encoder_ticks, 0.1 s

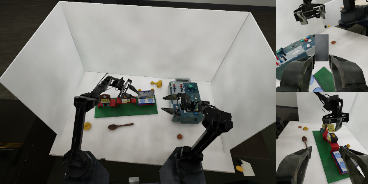R joints -26 5 47 77 85 -150, 309 -198 243, 28 94 -19, 96 -26 11, 63. L joints -16 48 -19 -72 95 140, 401 -38 204, -48 -85 -23, -79 53 -31, 27. Camera -167 -8 1059, 57 -4 -82, -6 -100 1
1758,2103,2583,2930,3018,341,63,1864,2593,1827,1227,3132,3637,27

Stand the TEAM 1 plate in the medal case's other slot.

1758,2103,2583,2930,3018,341,63,1879,2590,1814,1213,3139,3634,0
